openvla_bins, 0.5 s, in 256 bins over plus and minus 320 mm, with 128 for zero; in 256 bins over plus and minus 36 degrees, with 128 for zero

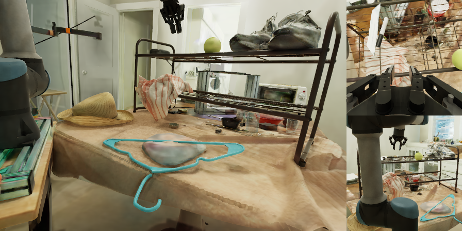R 11 -369 765, 23 82 52, 62 29 -73, 31. Camera 232, 8 -97 -23

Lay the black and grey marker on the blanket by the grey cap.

141 133 168 113 144 166 93
